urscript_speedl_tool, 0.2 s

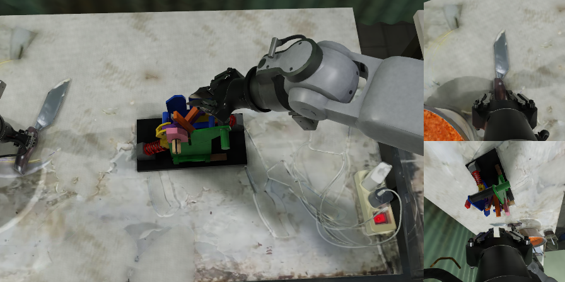R -37 743 362, -63 73 26, -36 2 -93, 13. L -431 979 370, 4 98 21, 95 3 -30, 30. Camera 996, 0 94 35, 100 0 0

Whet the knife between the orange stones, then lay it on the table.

speedl(in_tool([0.000, 0.000, 0.000, 0.00, 0.00, 0.00]), a=5) # right
rq_move(213) # right
speedl(in_tool([0.002, -0.001, -0.005, 0.00, 0.01, 0.01]), a=5) # left
rq_move(255) # left
